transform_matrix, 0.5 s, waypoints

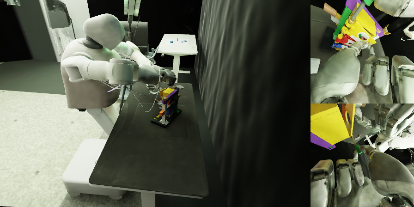R 474 97 255, -1 60 -80, -99 -10 -6, 12, tips -47 -85 191, -45 -103 191, -28 -79 96, -7 -84 89, 10 -90 78. L 415 54 183, 65 -74 -15, -75 -66 2, 10, tips -39 85 190, -39 102 190, -25 77 97, -6 79 93, 13 85 83. Camera 473 -1095 816, -6 84 -53, 100 7 0
right matrix: 0.113 -0.994 -0.009 0.474 -0.795 -0.096 0.599 0.097 -0.596 -0.061 -0.800 0.255; gripper: 0.012; thumb: -0.047 -0.085 0.191; index: -0.045 -0.103 0.191; middle: -0.028 -0.079 0.096; ring: -0.007 -0.084 0.089; little: 0.010 -0.090 0.078
left matrix: 0.115 -0.750 0.652 0.415 -0.095 -0.661 -0.744 0.054 0.989 0.023 -0.148 0.183; gripper: 0.010; thumb: -0.039 0.085 0.190; index: -0.039 0.102 0.190; middle: -0.025 0.077 0.097; ring: -0.006 0.079 0.093; little: 0.013 0.085 0.083

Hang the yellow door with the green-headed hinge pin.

right matrix: 0.112 -0.994 -0.007 0.474 -0.797 -0.094 0.596 0.096 -0.593 -0.061 -0.803 0.247; gripper: 0.000; thumb: -0.047 -0.085 0.192
left matrix: 0.114 -0.749 0.652 0.415 -0.097 -0.662 -0.743 0.054 0.989 0.022 -0.148 0.183; gripper: 0.000; middle: -0.026 0.077 0.097
